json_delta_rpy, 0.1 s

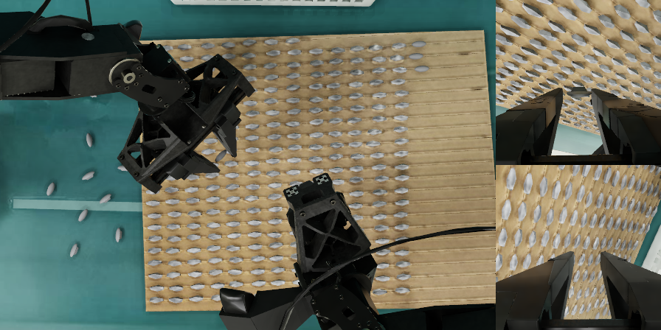R -14 -39 95, 56 22 -80, 73 32 61, 15. L 40 65 77, -31 -34 -89, 73 -69 0, 17. Camera -5 10 686, 5 3 -100, 1 -100 -3

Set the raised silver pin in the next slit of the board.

{"right": {"position": {"x": -2.7, "y": 3.5, "z": 1.6}, "rotation": {"roll": 0.3, "pitch": -0.4, "yaw": 0.3}, "grip": 0.28}, "left": {"position": {"x": -4.1, "y": -3.3, "z": 1.1}, "rotation": {"roll": -0.3, "pitch": 0.2, "yaw": -1.5}, "grip": 0.23}}
